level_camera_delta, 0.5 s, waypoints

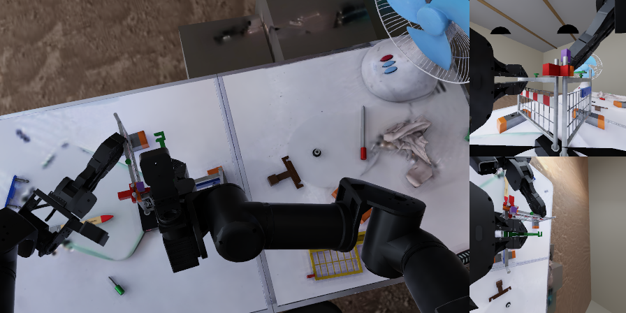R -132 931 308, -21 71 67, 96 1 29, 10. L -245 967 378, 55 -1 84, 1 100 0, 10. Camera 1112, 0 94 34, 100 0 0

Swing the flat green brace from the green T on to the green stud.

R500507500500500500490 L500500500500500500490
